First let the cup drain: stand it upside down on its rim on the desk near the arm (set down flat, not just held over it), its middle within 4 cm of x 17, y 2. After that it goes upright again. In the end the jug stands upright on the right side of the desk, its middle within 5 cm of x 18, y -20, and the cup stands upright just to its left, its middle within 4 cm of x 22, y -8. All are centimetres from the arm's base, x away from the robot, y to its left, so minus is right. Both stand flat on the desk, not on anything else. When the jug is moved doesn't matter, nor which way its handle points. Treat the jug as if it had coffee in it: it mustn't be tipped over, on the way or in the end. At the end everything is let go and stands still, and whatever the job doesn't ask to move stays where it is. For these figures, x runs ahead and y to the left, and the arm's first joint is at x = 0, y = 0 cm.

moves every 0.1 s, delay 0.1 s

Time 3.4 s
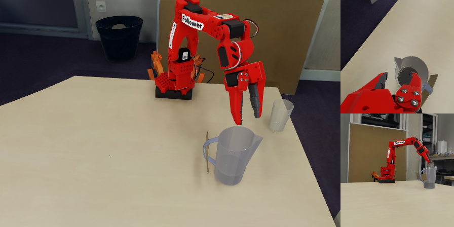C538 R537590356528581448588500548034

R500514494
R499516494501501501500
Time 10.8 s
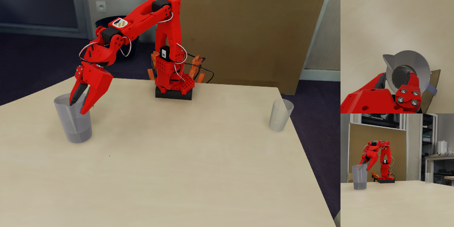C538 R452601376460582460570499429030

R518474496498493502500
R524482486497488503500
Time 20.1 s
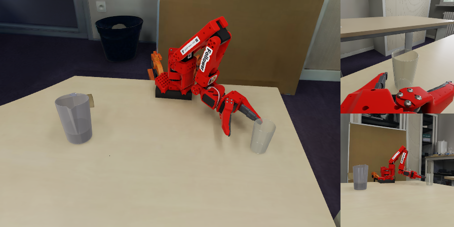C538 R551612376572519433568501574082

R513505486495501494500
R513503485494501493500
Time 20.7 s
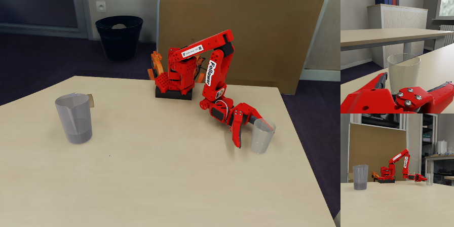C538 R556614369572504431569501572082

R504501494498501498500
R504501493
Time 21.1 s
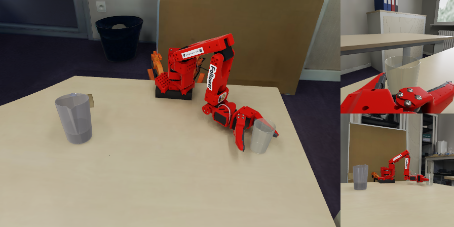C538 R558613367572500430570501572082

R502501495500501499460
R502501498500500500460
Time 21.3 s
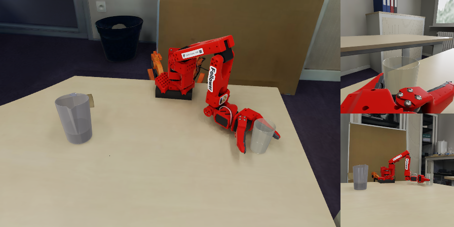C538 R558613366571499430570501571077

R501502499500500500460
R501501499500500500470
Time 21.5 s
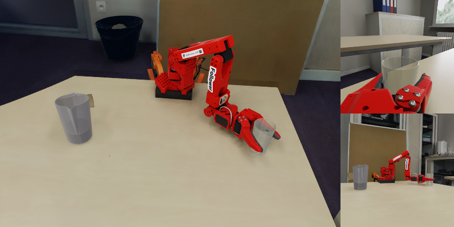C538 R558613366571499430570501571048

R501501499500500500475
R501502499500500500475
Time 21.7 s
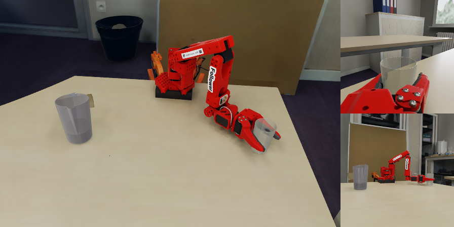C538 R558613366571498430570501571048

R501502500500500500475
hold
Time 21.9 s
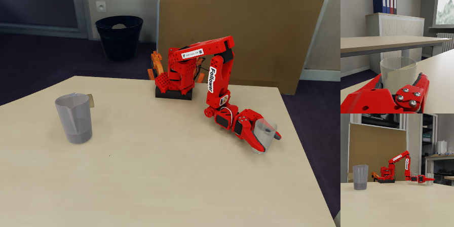C538 R558613366571498430570501571048

hold
hold
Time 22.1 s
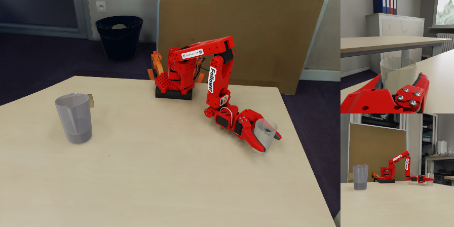C538 R558613366571497430570501571048

hold
R499496500
R498491500
R489487497501504503490
R480485494500507505490
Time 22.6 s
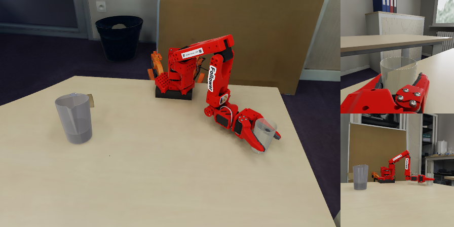C538 R557612366571500429571501571048

R471490493500510507490
R465495494500512508490
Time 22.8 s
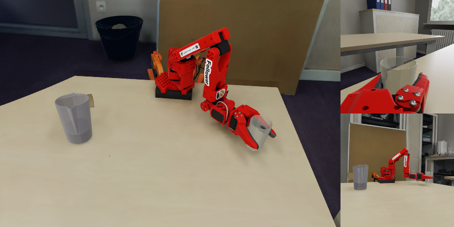C538 R551610364565504424576503565048

R475497496500509506490
R475497498500508506490
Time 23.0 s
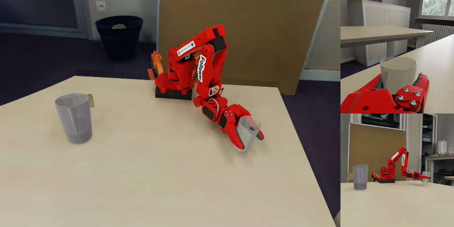C538 R545611363559510420580506560048

R468496498500511507490
R475496499500508505490
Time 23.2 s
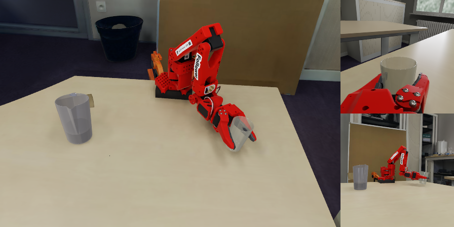C538 R538612363552515416584510554047

R476495501500508505490
R469495503501510507490
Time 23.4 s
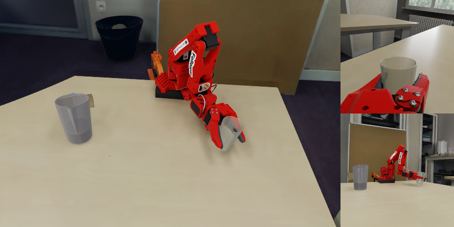C538 R534612363547518414586512550047

R473496503501509507490
R483495503499506504490
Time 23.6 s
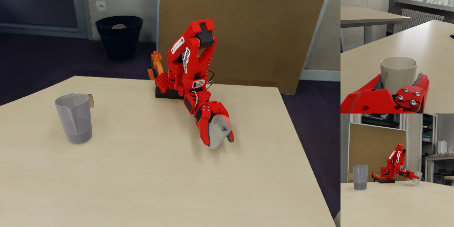C538 R528612363539523411589516543047

R492495501490498522490
R497495500482492541490
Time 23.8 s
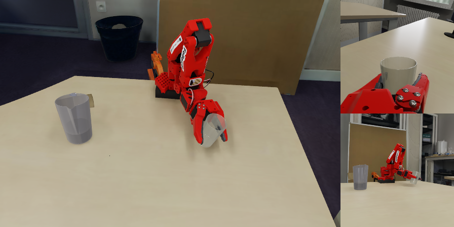C538 R526611364537524410585531543047

R499496500481490546490
R500496500481490546490
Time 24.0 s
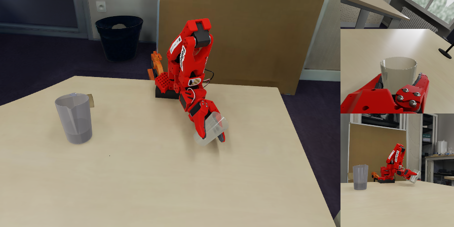C538 R526611364536524410571556543047

R499497500481490547490
R499497499481490547490
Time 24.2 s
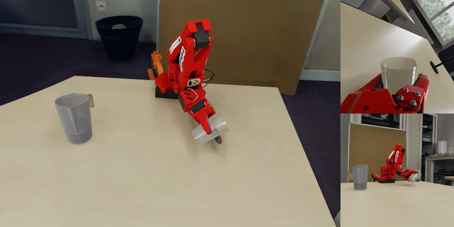C538 R526611364535525410534586537047

R499497499481490547490
R499497500481490547490
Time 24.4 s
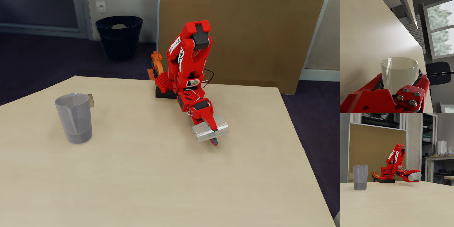C538 R526611364533526409498596527047

R500496499481490546490
R499496499481490546490
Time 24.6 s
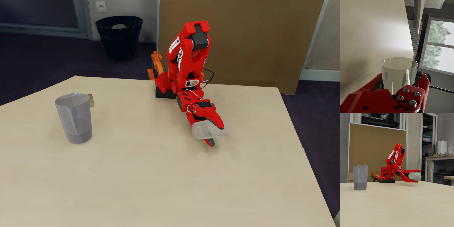C538 R526611364531526409462592513047

R499496499481490547490
R499495499481490546490
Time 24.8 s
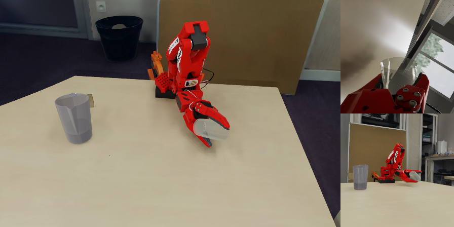C538 R526612364530526408438579502047

R500495499481489546490
R500494498481489547490
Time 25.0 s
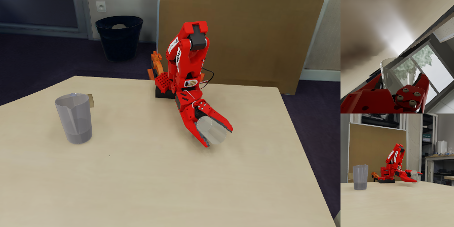C538 R526612364529525408411544484047

R495494497489496527490
R489495497497503507490
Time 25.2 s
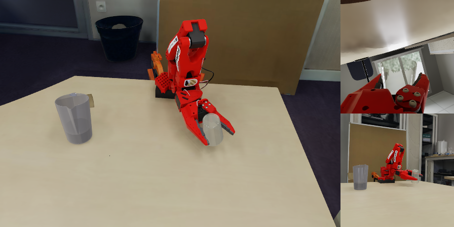C538 R525611363528521406405520477047

R480497497500508505490
R473498497500511509490
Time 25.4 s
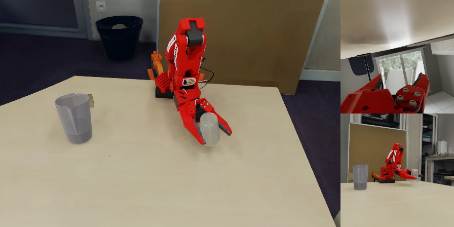C538 R523610363524522405404519481047

R471499498501511510490
R475499499501509508490
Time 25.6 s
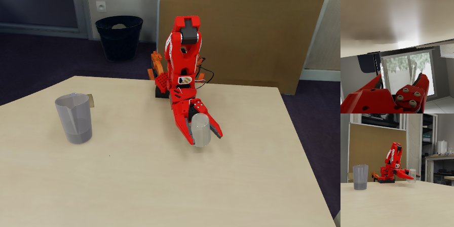C538 R515611362512525404401511490047

R480498500500507507490
R489498500500504504490
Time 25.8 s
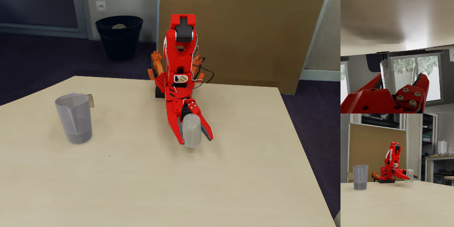C538 R511611362505526404400506496047

R491500501500503503490
R491502501500503503490
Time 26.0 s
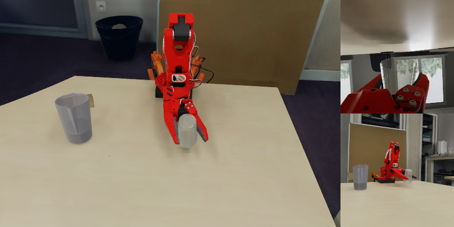C538 R510611362503527404400505498047

R491502501500503503490
R492501500500503503490
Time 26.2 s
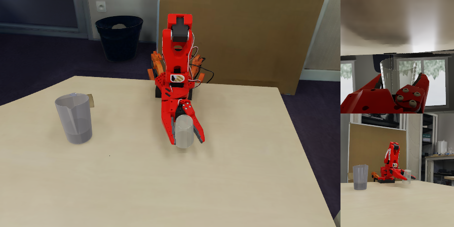C538 R508613362500530404400503501047

R494500500499502503490
R496502500
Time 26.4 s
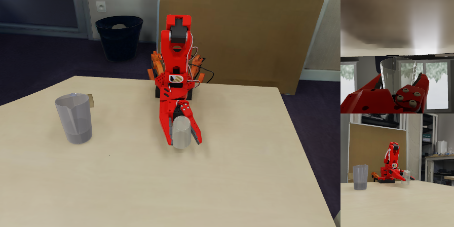C538 R506614362498531405400501503047

R498503500
R498502498497501501490
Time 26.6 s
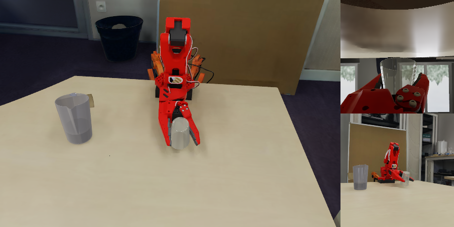C538 R506615363497532405400501503047

R499499497497500501533
R499496498497500501533
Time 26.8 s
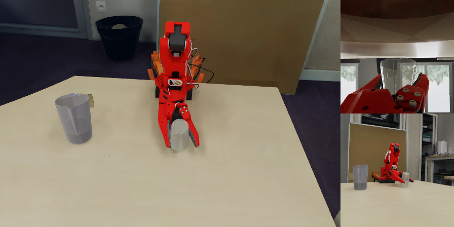C538 R506616363497532405400501503050

R499495498497500501528
R500496498498500501509
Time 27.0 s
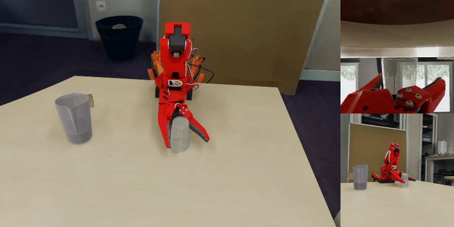C538 R506616363497531405400501503079

R500496498
R500496499
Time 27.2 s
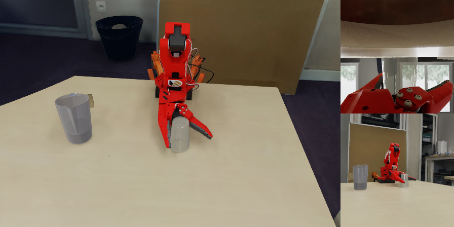C538 R506616363497531405400501503080

R500498499
hold
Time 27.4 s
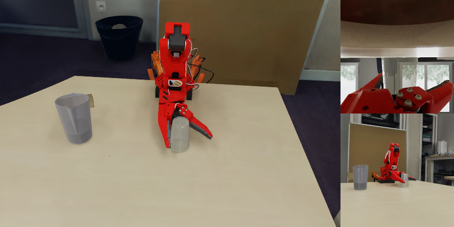C538 R506616363497531405400500503080

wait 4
R498499502
R497499504501501500500
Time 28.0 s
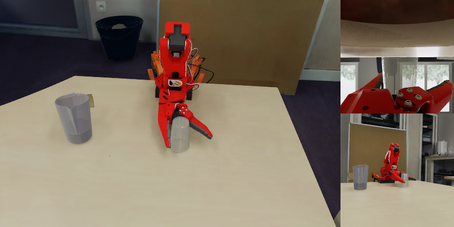C538 R506615363497530405400500504080

R497500506502502500505
R498501508503502499505
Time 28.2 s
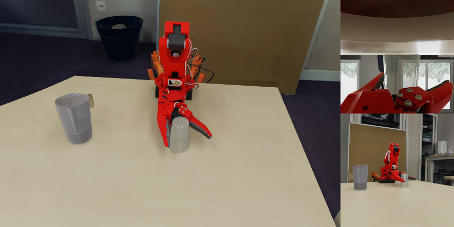C538 R505615363496529405400500505081

R499501506
R499501503
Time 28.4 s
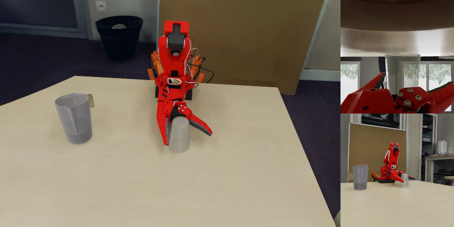C538 R505615364495531405400500505084

R499501502
R500501502
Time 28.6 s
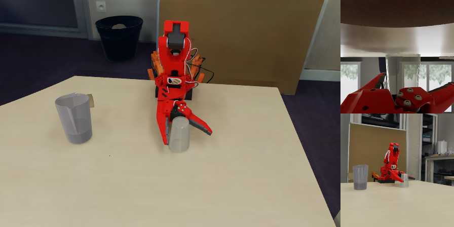C538 R505615364495531405400500505084

R500501502
R500501502
hold
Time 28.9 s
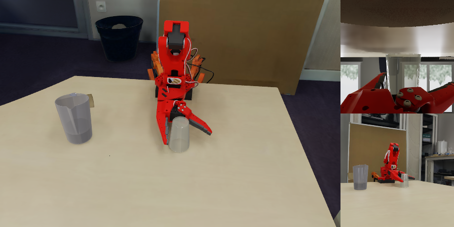C538 R504615364495531405400500505084

hold
hold
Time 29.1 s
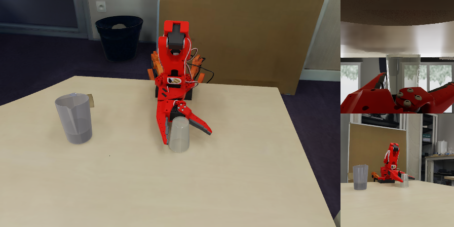C538 R505615364495531405400500505084

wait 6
R502499499500499500500
R503500499500498501500
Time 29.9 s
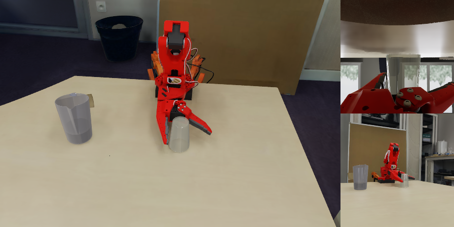C538 R504615364495531405400500506084

R504500499
R505501499501497500500
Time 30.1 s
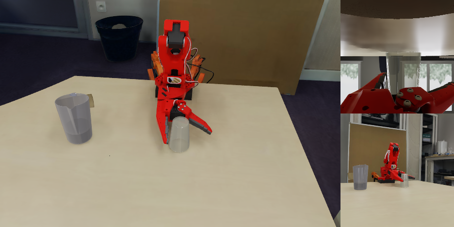C538 R504614364495530405400500506084

R504501499501498500460
R503501499501499500460
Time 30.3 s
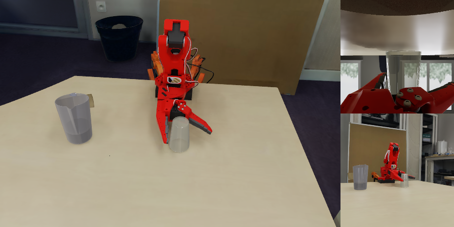C538 R504614364495529405400500506074

R503501500501499500460
R503501500500498500468
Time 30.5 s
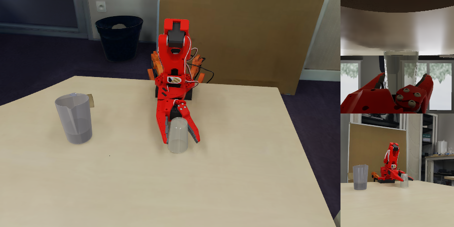C538 R504614364495529405400500506049

R503501500500499500478
R503502500501499500479
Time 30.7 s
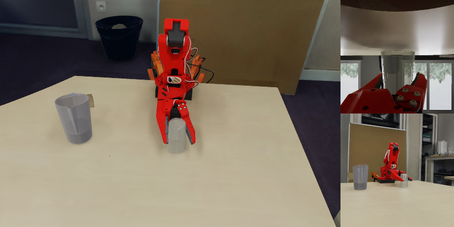C538 R505614364495529405400500505044

R502501499500499500479
hold
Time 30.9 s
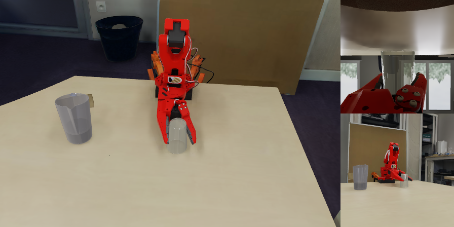C538 R505614364496529405400500505044

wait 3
R499495500
R498490499
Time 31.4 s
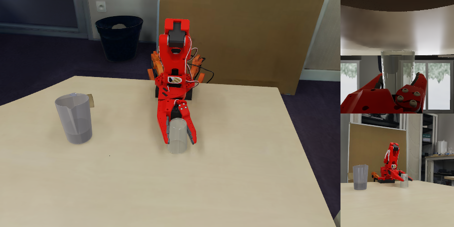C538 R505614364496530405400500504044

R489487494497505499490
R480489490495510498490
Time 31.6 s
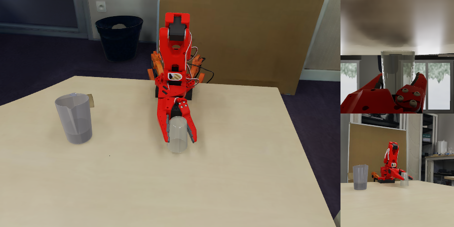C538 R505611363495529404400500505044

R470494487493514498490
R464497484490516498490
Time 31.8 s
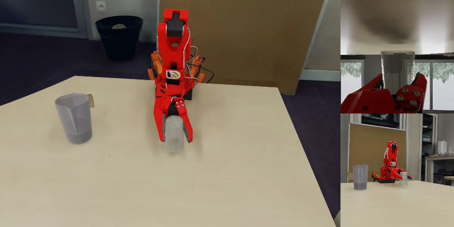C538 R500610361487526404401501513044

R474499489493511499490
R481498493495508500490
